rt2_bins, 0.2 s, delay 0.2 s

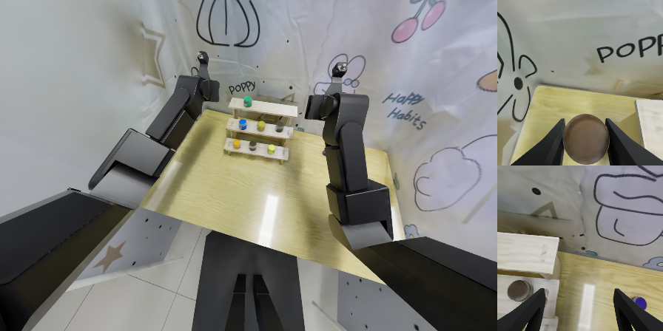R 619 -201 255, 77 -7 -64, -8 -100 1, 60. L 740 179 221, 79 -10 -61, -13 -99 -1, 34. Base. Camera 218 26 573, 48 0 -88, 3 -100 1

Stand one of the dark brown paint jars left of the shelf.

0 139 169 126 129 128 142 101 131 148 89 130 127 131 183 128 128 128
